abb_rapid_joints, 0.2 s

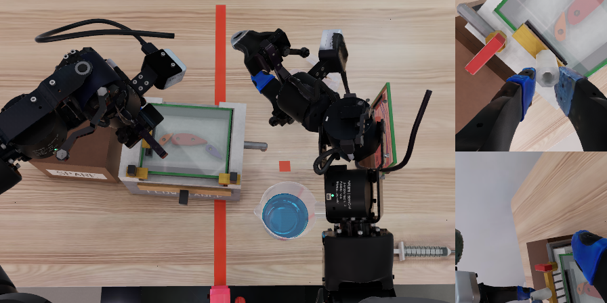R joints 12 5 -2 99 70 -31 -50, 383 -41 242, 70 59 -40, -22 -36 -91, 77. L joints -62 -41 73 94 -68 0 78, 307 110 180, 12 -13 -98, -75 -66 0, 15. Camera 44 -13 896, 29 0 -96, -1 -100 0
T_ROB_R: MoveAbsJ [12.2,4.7,-1.6,98.7,70.3,-31.2,-49.6], vmax, fine, tool0;
T_ROB_R: g_MoveTo 76.6;
T_ROB_L: MoveAbsJ [-62.4,-40.8,72.6,93.7,-67.8,0.4,78.1], vmax, fine, tool0;
T_ROB_L: g_MoveTo 14.8;

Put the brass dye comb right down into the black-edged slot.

T_ROB_R: g_MoveTo 77.3;
T_ROB_L: MoveAbsJ [-61.9,-41.0,72.8,93.8,-67.6,-0.2,77.8], vmax, fine, tool0;
T_ROB_L: g_MoveTo 0.0;
